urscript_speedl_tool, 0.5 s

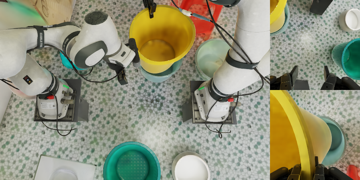R 84 914 693, 18 90 -39, -37 43 83, 21. L -52 823 294, 19 96 -19, 18 -23 -96, 58. Camera 1457, 0 96 27, 100 0 0

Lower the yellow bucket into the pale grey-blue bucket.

speedl(in_tool([-0.052, 0.067, 0.006, 0.00, -0.04, -0.09]), a=5) # right
rq_move(255) # right
speedl(in_tool([0.037, 0.168, 0.221, -0.15, -0.24, 0.43]), a=5) # left
rq_move(89) # left
